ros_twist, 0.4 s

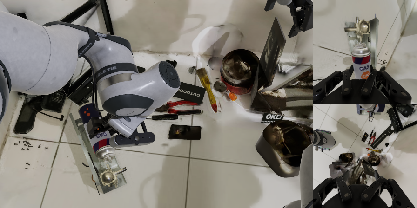R 421 -376 391, 0 1 -100, 98 21 0, 89. L 397 90 69, 12 54 -83, -14 84 52, 60. Camera -79 32 976, 51 -12 -85, -22 -97 0

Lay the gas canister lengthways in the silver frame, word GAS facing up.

right_twist: {linear: {x: 0.000, y: 0.000, z: 0.000}, angular: {x: 0.00, y: 0.00, z: 0.00}}
right_gripper: {position: 0.089}
left_twist: {linear: {x: -0.022, y: 0.005, z: -0.034}, angular: {x: -0.02, y: 0.00, z: 0.01}}
left_gripper: {position: 0.020}
